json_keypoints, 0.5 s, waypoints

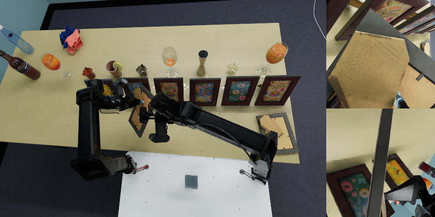R 205 176 212, 13 68 -72, -15 74 66, 86. L 273 239 196, 24 -70 -67, -9 -71 70, 52. Camera -14 11 943, 33 14 -93, 5 -99 -13
{"right": {"points": [189.8, 94.9, 299.4, 213.2, 137.3, 177.5, 197.1, 215.0, 247.3]}, "left": {"points": [243.4, 323.4, 276.9, 269.4, 214.0, 221.7, 275.8, 265.0, 170.8]}}

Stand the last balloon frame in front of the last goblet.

{"right": {"points": [198.5, 104.4, 294.1, 225.0, 148.1, 173.2, 207.9, 225.5, 244.2]}, "left": {"points": [243.7, 323.5, 279.0, 272.5, 227.7, 210.9, 275.4, 249.3, 188.9]}}
